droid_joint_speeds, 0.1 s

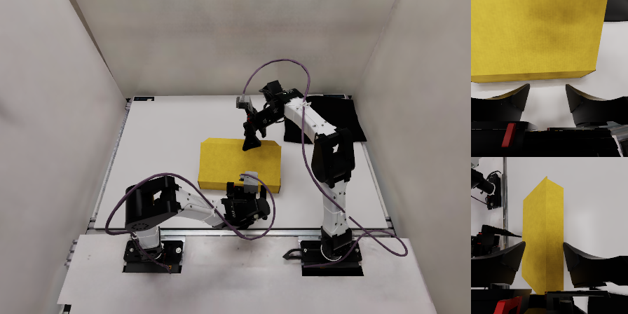R joints 23 121 110 -58 -53 -43, 369 -16 174, -12 81 -57, 95 -8 -30, 82. L joints -77 101 48 2 -58 -49, 204 -22 67, 90 -14 -40, -13 -99 4, 85. Camera -209 2 946, 54 2 -84, 1 -100 -2

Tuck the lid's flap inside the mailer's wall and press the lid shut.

[0.00, 0.00, -0.01, 0.01, 0.00, 0.00, 0.04, 0.02, 0.01, 0.03, -0.06, 0.04, -0.02, 0.00]
